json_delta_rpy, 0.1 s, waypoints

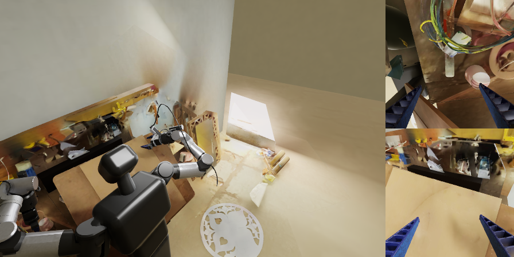R 341 -420 275, 90 35 -27, 37 -93 4, 103. L 437 302 125, 4 17 -98, 98 -21 0, 103. Camera -577 348 1082, 47 -72 -52, -84 -55 0

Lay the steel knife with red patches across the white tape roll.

{"done": true}
